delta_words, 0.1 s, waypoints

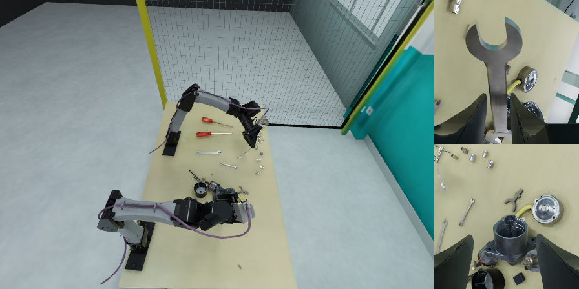R 75 775 344, 73 42 54, 27 54 -79, 55. L 206 904 738, 53 63 -57, 24 -76 -61, 20. Camera 1057, 0 77 63, 100 -1 0

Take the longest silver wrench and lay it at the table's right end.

R left 11 down 3 away 55 tipaway 12 ccw 12 tipright 1 close 1 L left 37 up 66 near 68 tipnear 11 cw 16 tipright 13 close 20
